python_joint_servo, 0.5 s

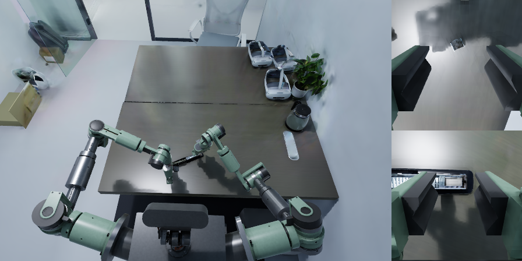R joints 149 -98 -106 -74 13 110 14, 518 -59 67, 30 8 -95, 44 -90 7, 32. L joints 2 78 9 -103 -83 71 -21, 360 110 41, 0 0 -100, -99 -10 0, 47. Camera -124 -50 1249, 56 2 -83, 4 -100 1
right.servo_j([2.598, -1.716, -1.845, -1.299, 0.233, 1.912, 0.237])
right.gripper.move(0.032)
left.servo_j([0.033, 1.354, 0.162, -1.791, -1.453, 1.232, -0.368])
left.gripper.move(0.047)

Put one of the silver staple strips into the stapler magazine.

right.servo_j([2.545, -1.692, -1.858, -1.384, 0.227, 1.866, 0.240])
right.gripper.move(0.040)
left.gripper.move(0.048)
